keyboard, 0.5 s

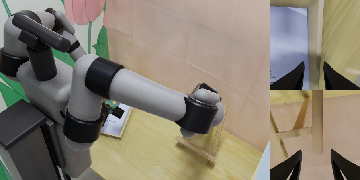R 290 855 825, 36 75 55, -73 -15 67, 45. L -156 1058 860, -1 96 -27, -26 -26 -93, 30. Camera 1097, 0 69 72, 100 0 0

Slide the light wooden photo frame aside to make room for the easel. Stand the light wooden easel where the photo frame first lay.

R> d5 f12 w9 L> a1 f8 s3
